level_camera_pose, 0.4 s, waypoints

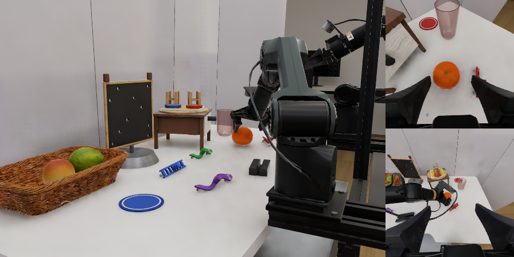R 371 2 1149, -77 49 40, 44 -4 90, 100. L 191 216 1205, -18 76 63, 96 0 28, 90. Camera 282, 0 18 98, 100 0 0
R593500537423549540544496590100 L548554551482576563596500528090

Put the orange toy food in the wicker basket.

L544560556481576562596500529090
